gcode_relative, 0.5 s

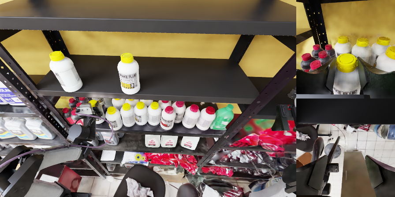R 275 -563 195, 46 1 -89, 1 -100 -1, 87. L 406 330 155, 93 17 33, 19 -98 -3, 47. Camera -49 9 703, 68 3 -74, 5 -100 0

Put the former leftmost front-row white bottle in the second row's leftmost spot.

T2 G91 G1 X35.6 Y20.7 Z-3.2 A-0.2 B0.3 C2.6 S2.0
